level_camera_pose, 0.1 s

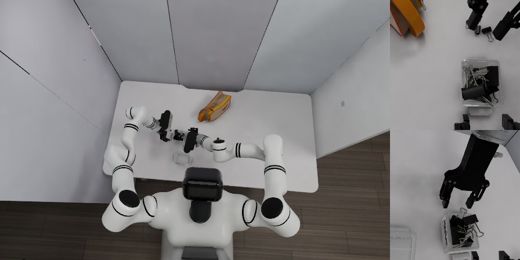R -35 1174 370, -40 79 46, 23 -40 89, 33. L -158 1230 383, 33 94 -2, -11 2 -99, 51. Camera 1276, 0 95 32, 100 0 0
R491793343460579546523460589033 L461808346533594498489502401051

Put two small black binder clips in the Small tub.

R497793342461581543526465590033 L459800346531595501502500400032
